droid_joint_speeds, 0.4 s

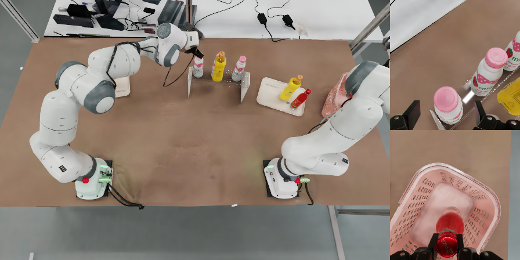R joints -20 18 -31 -99 11 117 -53, 447 -994 272, 5 -2 -100, -1 -100 2, 27. L joints -45 39 2 -85 -9 159 11, 644 -50 237, 41 -43 -80, -72 -70 1, 72. Camera -201 -21 1158, 36 -2 -93, 0 -100 2

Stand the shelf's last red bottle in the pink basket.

[-0.01, 0.02, 0.01, -0.02, 0.03, 0.04, -0.03, 1.00, -0.01, 0.04, 0.01, 0.04, 0.00, 0.00, -0.01, 0.18]
